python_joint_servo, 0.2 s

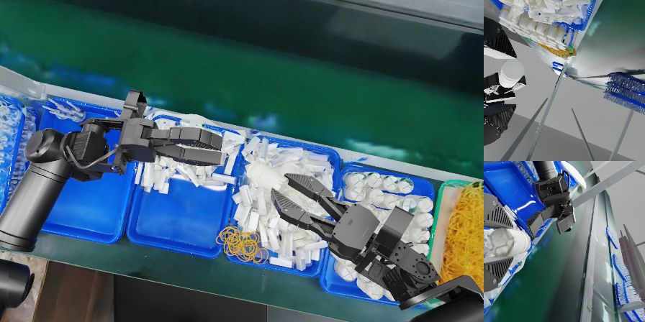R joints -20 -115 57 -128 -100 -14 32, 394 -265 284, 52 76 -40, 64 -65 -41, 37. L joints -50 11 -46 -45 163 70 32, 466 -143 270, -14 -99 -2, 36 -7 93, 61. Camera 424 -180 920, 3 -1 -100, -1 -100 1
right.servo_j([-0.346, -2.006, 0.999, -2.242, -1.746, -0.239, 0.561])
right.gripper.move(0.037)
left.servo_j([-0.879, 0.196, -0.796, -0.792, 2.838, 1.221, 0.553])
left.gripper.move(0.061)

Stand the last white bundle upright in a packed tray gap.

right.servo_j([-0.356, -2.122, 0.991, -2.254, -1.770, -0.172, 0.598])
right.gripper.move(0.026)
left.servo_j([-0.903, 0.227, -0.862, -0.801, 2.862, 1.215, 0.507])
left.gripper.move(0.062)
